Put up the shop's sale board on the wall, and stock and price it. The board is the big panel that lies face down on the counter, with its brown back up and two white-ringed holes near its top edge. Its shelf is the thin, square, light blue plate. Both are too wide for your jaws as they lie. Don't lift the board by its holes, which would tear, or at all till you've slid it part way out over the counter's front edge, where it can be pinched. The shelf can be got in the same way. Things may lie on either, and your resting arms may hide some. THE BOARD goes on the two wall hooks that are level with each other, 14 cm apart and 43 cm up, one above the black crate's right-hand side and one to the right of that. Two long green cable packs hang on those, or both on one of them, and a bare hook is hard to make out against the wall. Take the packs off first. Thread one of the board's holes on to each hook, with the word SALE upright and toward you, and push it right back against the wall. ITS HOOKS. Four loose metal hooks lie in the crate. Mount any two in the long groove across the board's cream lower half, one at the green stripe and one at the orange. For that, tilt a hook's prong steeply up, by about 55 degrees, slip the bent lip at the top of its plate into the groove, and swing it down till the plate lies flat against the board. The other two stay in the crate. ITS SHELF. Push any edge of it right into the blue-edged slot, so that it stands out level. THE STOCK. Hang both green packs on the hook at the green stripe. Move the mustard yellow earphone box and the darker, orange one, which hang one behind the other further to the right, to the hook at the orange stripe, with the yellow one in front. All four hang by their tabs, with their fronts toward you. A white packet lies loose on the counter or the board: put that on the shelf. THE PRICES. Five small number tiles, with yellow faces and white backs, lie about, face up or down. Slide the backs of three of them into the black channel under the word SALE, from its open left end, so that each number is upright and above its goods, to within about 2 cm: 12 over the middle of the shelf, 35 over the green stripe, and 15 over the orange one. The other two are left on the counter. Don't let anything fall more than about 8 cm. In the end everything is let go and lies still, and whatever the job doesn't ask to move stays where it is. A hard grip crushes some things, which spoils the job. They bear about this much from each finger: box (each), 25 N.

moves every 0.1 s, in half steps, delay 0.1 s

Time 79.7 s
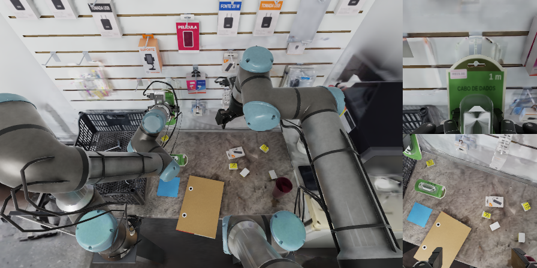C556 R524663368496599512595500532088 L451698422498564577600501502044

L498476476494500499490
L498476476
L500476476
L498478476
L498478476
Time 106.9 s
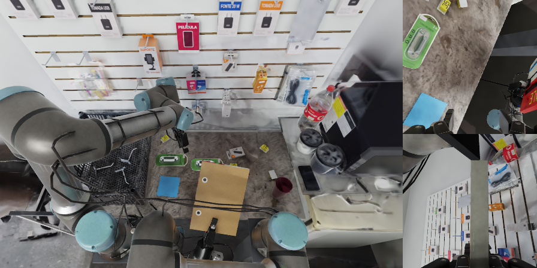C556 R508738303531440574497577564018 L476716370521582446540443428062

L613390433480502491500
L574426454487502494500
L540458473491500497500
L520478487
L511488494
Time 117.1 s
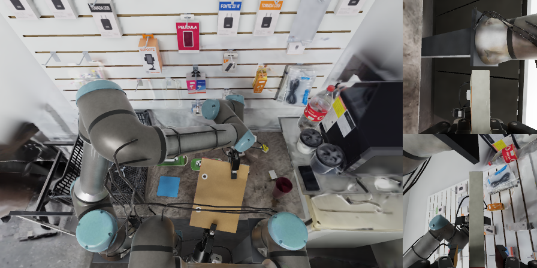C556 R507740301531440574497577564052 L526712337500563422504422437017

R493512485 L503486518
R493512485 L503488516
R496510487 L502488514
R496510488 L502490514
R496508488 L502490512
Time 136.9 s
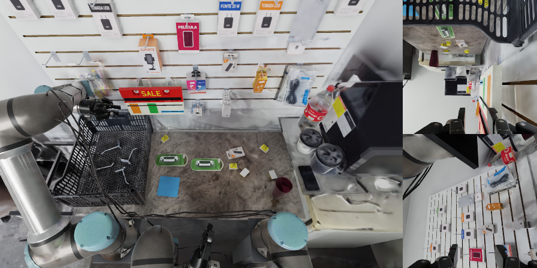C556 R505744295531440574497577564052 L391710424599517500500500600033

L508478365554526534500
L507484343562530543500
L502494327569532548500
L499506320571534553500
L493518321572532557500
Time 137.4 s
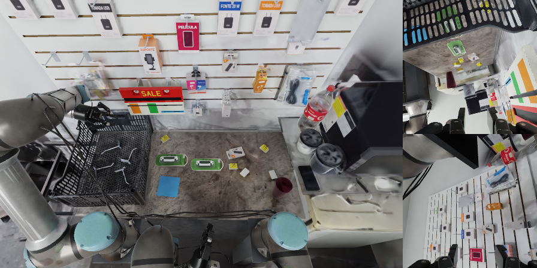C556 R505744295531440574497577564052 L392707401592538494519470594033

L488528326570532559500
L484534338566528558500
L481538355560524555500
L480538376553520550500
L482534402543516542500
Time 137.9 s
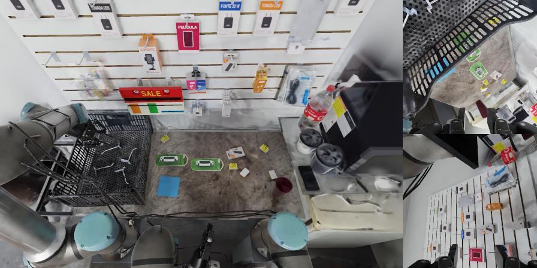C556 R505744295531440574497577564052 L391711378578563498542451577033

L484526428531510531500
L489516455522506521500
L494510475512504512500
L496504487507502507500
L497502494
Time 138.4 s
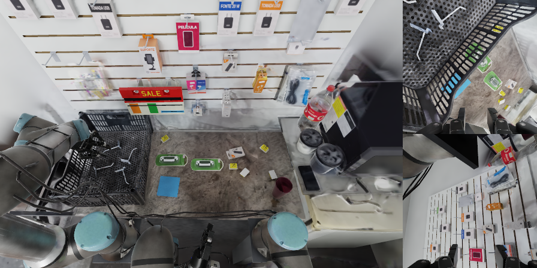C556 R505744295531440574497577564052 L389715368567574505554447566033

hold
hold
hold
hold
hold
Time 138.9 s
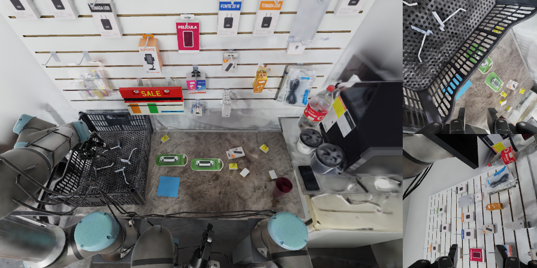C556 R505744295531440574497577564052 L388715367566575505555447565033

L502502502500502502500
L504512510502508510500
L507524521508518523500
L510538539514528536500
L514546563522538551500
L520548588531546566500
L527542617540550574500
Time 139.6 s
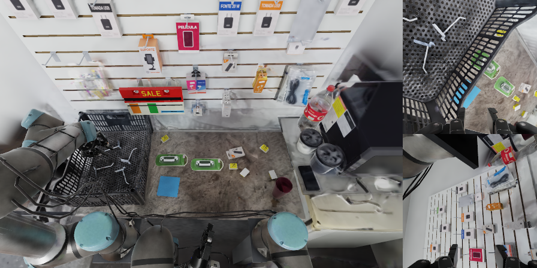C556 R505744295531440574497577564052 L389719371556583503568452556033

L540526646554552582500
L558502671564550583500
L579470690576546581500
L605436696585540575500
L628402690592534566500
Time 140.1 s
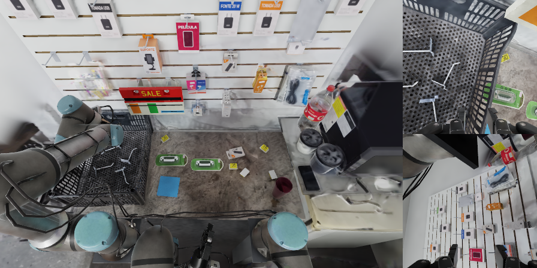C556 R505744295531440574497577564052 L396722396516596522596479520033

L650374674596528553500
L622392626573518537500
L628380603571514527500
L628376578568510517500
L632370564569508511500
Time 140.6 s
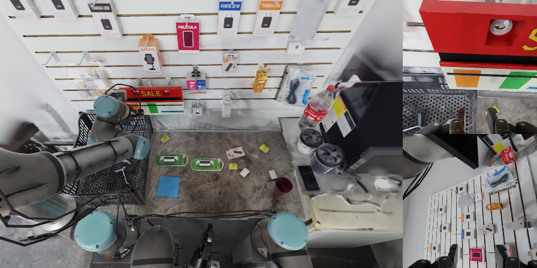C556 R505744295531440574497577564052 L415705418499580560600498504033

L625372547564506506500
L608386531555504501500
L582414517540502500500
L554442507526502498500
L533468503516500499500
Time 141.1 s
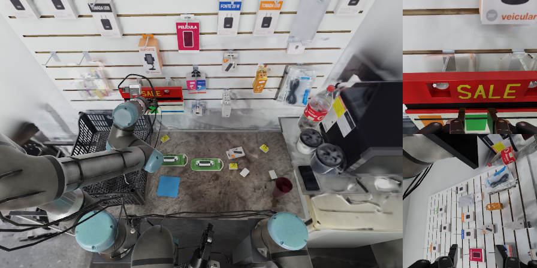C556 R505744295531440574497577564052 L431689424499560580600500501033

L518484501508500499500
L510492500
L506498499
L504500499
hold
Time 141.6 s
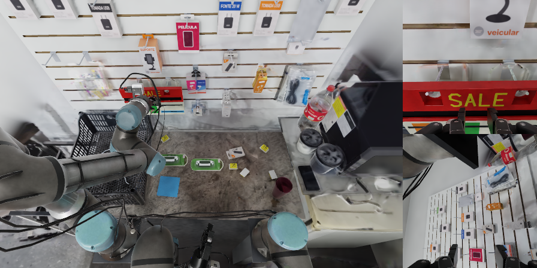C556 R505744295531440574497577564052 L433686424499557582600500501033

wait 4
L500502512
L500502524
L500502526
L500500535
L498500539
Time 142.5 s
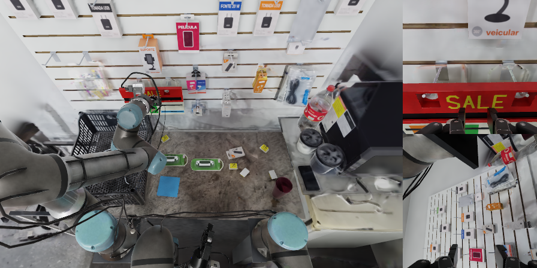C556 R505744295531440574497577564052 L434687426499557582600500501033

L500500535
L498500539
L499500541
L500500535
L500500536
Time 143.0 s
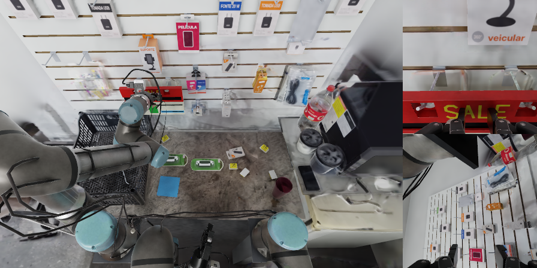C556 R505744295531440574497577564052 L434687431499557582600500501033

L500500536
L500500536
L498500537
L498500535
L497500533
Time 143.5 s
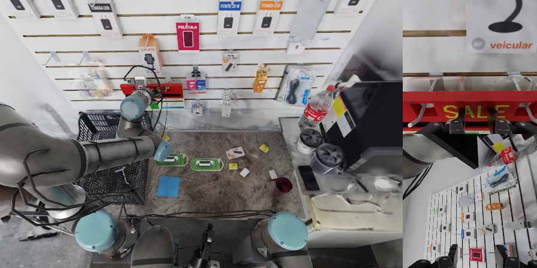C556 R505744295531440574497577564052 L434687437499557582600500501033

L499500531
L498500527
L500500524
L500498522
L499498520
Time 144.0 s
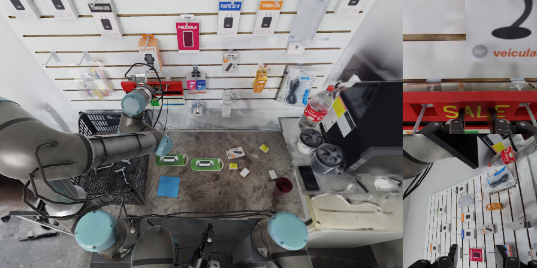C556 R505744295531440574497577564052 L434688440499557582600500501033

L499498520
L499500518
L499500516
L498500514
L498500512
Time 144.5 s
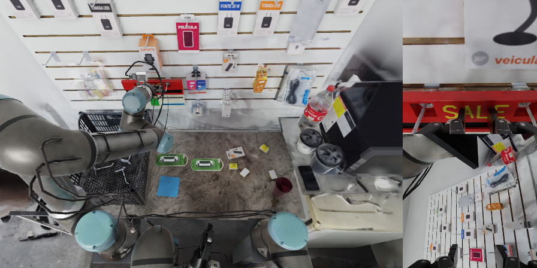C556 R505744295531440574497577564052 L434688443499557582600500501033

L498500511
L498500511
L498500511
L498498511
L500498510
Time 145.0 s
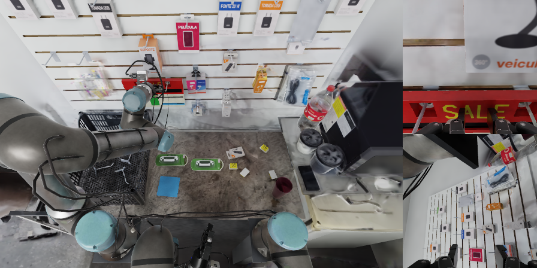C556 R505744295531440574497577564052 L434688444499557582600500501033

L500498510
L500500510
L500500510
L498500511
L498500511
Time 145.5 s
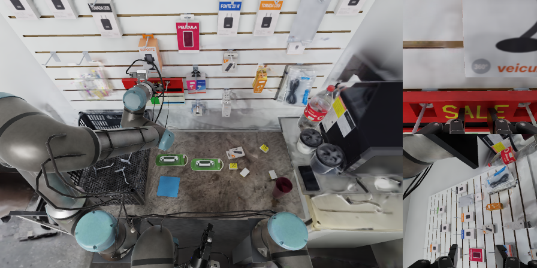C556 R505744295531440574497577564052 L434688446499557582600500501033

L497500509
L499500506
L499500504
hold
hold
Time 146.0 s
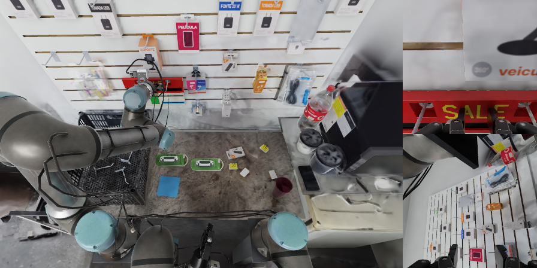C556 R505744295531440574497577564052 L434688447499557582600500501033

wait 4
L503492483
L508478440
L510462387
L507452341
L500456324
L493468345
L492480390
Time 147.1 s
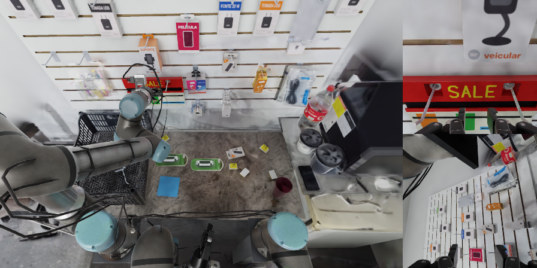C556 R505744295531440574497577564052 L435682431499557582600500501033

L493490432
L496496462
L499498482
L500500490
L501500496
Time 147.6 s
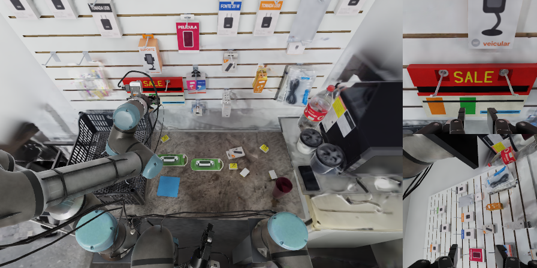C556 R505744295531440574497577564052 L434681420499557582600500501033

hold
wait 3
R502498502500502502500
R511492504504506510500
R526484508508512523500
R544472511512520539500
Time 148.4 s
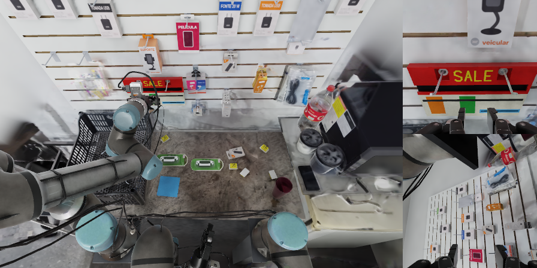C556 R505744295532440573496577564052 L434681419499557582600500501033

R563464512521528553500
R581462509527538569500
R596464503535548581500
R604472493545558592500
R607486483555568601500
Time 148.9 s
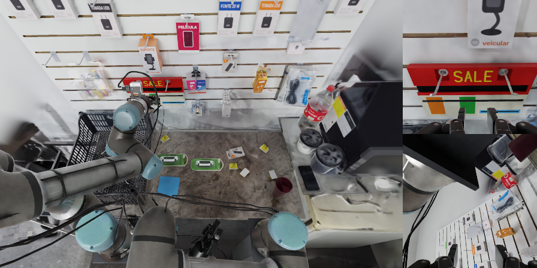C556 R517739297564448557485564575052 L434681420499557582600500501033

R600504470564578605500
R587522460572586608500
R563542451578596607500
R534558450582602606500
R503570455586608604500
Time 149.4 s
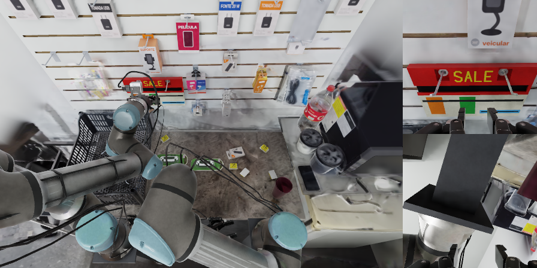C556 R531741292598483508497527596052 L434680420499557582600500501033

R471576468587612599500
R439578488586614595500
R414572510583614590500
R398562533581612584500
R388548557576608579500
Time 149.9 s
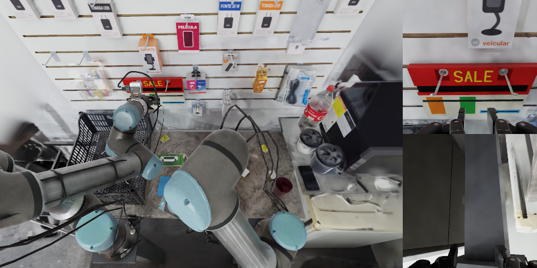C556 R526751288585535461543497590052 L434681419499557582600500501033

R388534573570600572500
R394520586563590565500
R405508590556580558500
R421498586548566549500
R437492575539554538500
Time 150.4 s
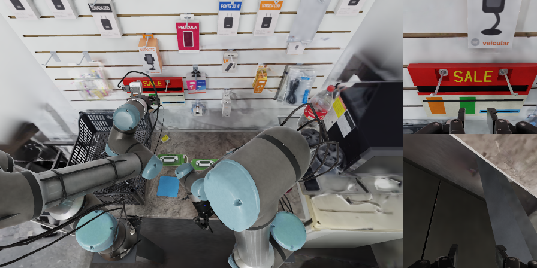C556 R509756299536578449585495552052 L434681419499557582600500501033

R457492558527538528500
R472492537517524517500
R485496523510514511500
R492498511505508505500
R497498505
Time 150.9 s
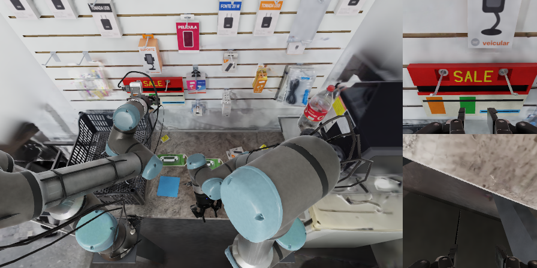C556 R503755306519587454593500538052 L434681419499557582600500501033

hold
hold
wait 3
R500504510502502500500
R501514534506512499500
R508528572512526500500
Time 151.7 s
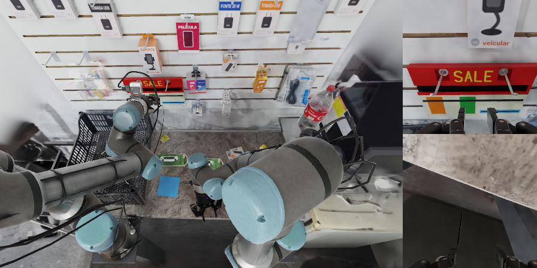C556 R503755307517588455594500535052 L434681419499557582600500501033

R519542616520542499500
R534558663528558499500
R560568697534574499500
R589576723540586496500
R579560678532570497500
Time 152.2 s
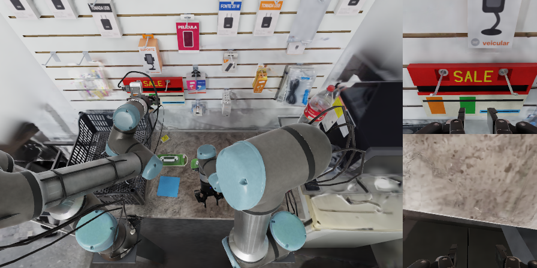C556 R506762325507592462599498513052 L434681419499557582600500501033

R606560681534576495500
R633558681535580492500
R664560686539590490500
R639546644531572491500
R655544633531574489500
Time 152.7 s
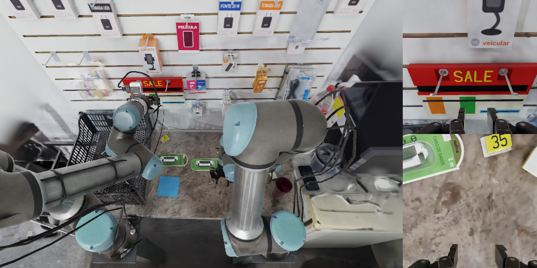C556 R525772357497598482594497466052 L434681419499557582600500501033

R660540614529570489500
R664536601527570490500
R655530584525562490500
R623524559519548491500
R585516537513532494500
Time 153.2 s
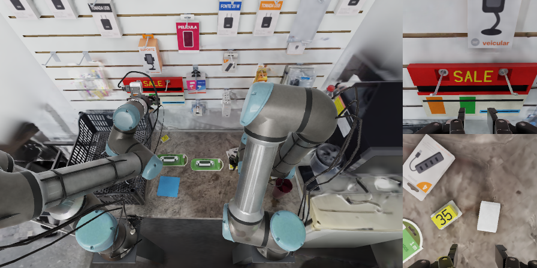C556 R546777372498600496578499438052 L434681419499557582600500501033

R550510518508518497500
R526506508504510497500
R512504502
R506502501
hold
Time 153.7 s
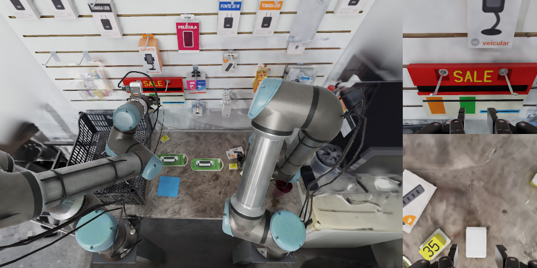C556 R554778375500600500571500430052 L434681419499557582600500501033

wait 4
R498512500
R498524500
R498526500
R498534500
R496538501
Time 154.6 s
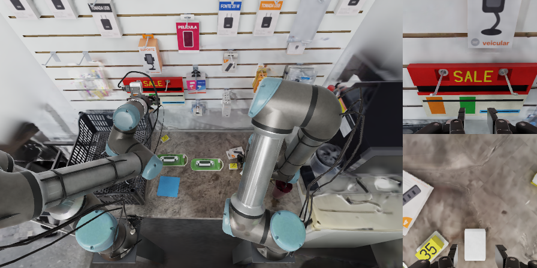C556 R554781375500600500571500429052 L434681419499557582600500501033

R496534501
R496538501
R496538501
R498536500
R498526500500498500460
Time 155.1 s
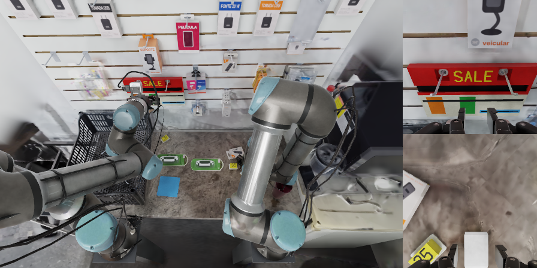C556 R554786375500600500571500429052 L434681419499557582600500501033

R498516500500498500460
R498508502500498500460
R498504502
R498502502500500500461
R498498500500500500467
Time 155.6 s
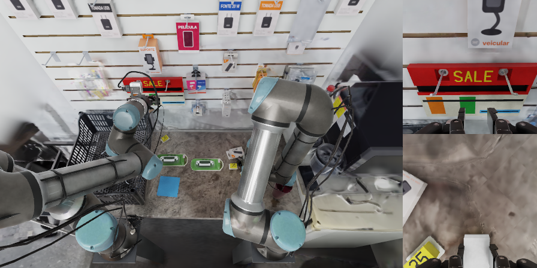C556 R554788375500600500571500430033 L434681419499557582600500501033

R498498498500500500467
R498498498500500500467
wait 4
R498486498
R498474498
R500470500
R500462500
R500458500
